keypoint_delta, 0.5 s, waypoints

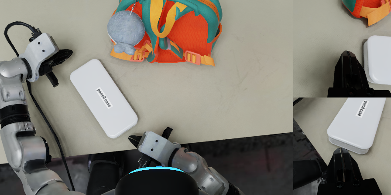R -33 872 45, -80 47 38, 44 2 90, 0. L -196 864 260, 67 57 48, 57 1 -82, 0. Camera 914, 0 99 17, 100 0 0

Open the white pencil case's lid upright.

R499497500498495502498495502 L500500504503503491504504492
